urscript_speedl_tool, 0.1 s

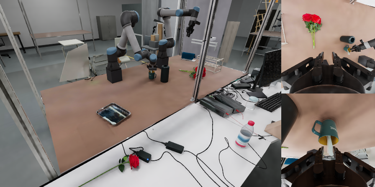R 137 641 1691, 2 71 71, -100 0 3, 30. L 577 278 1866, -22 96 -17, -76 -28 -59, 28. Camera 777, 0 51 86, 100 1 0

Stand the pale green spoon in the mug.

speedl(in_tool([-0.090, 0.007, -0.110, 0.01, 0.02, -0.02]), a=5) # right
rq_move(164) # right
speedl(in_tool([0.000, 0.000, 0.000, 0.00, 0.00, 0.00]), a=5) # left
rq_move(170) # left
